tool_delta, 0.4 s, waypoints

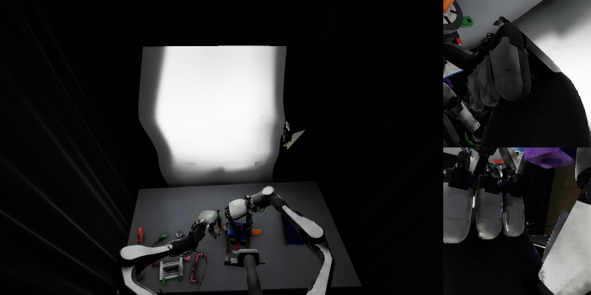R 73 1061 479, -5 78 -63, 100 1 -7, 43, tips 29 111 76, 33 41 82, 25 75 10, 40 75 -2, 55 74 -17. L -23 1104 485, 88 47 -11, 12 1 99, 0, tips 36 -85 64, 34 -58 66, 16 -73 11, 31 -72 -3, 44 -72 -18. Camera 1193, -1 71 71, 100 2 0

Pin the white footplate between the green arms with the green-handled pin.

R489511464522506499507t500499500 L516497435486512488508t500498501
